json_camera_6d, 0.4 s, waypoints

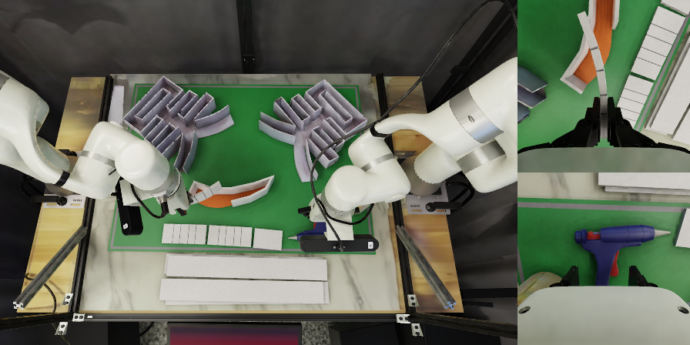R 179 120 919, 1 34 94, -100 2 0, 63. L -189 70 867, 9 31 94, 29 90 -33, 7. Camera 970, -1 -34 -94
{"right": {"position": [0.179, 0.120, 0.919], "rotation": [0.016, 0.942, -0.336, -1.000, 0.017, 0.002], "gripper": 0.063}, "left": {"position": [-0.189, 0.070, 0.867], "rotation": [0.953, -0.303, 0.007, 0.288, 0.900, -0.328], "gripper": 0.007}}

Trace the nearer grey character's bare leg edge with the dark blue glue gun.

{"right": {"position": [0.179, 0.129, 0.940], "rotation": [0.017, 0.941, -0.337, -1.000, 0.019, 0.001], "gripper": 0.064}, "left": {"position": [-0.188, 0.069, 0.867], "rotation": [0.953, -0.302, 0.005, 0.287, 0.901, -0.326], "gripper": 0.000}}
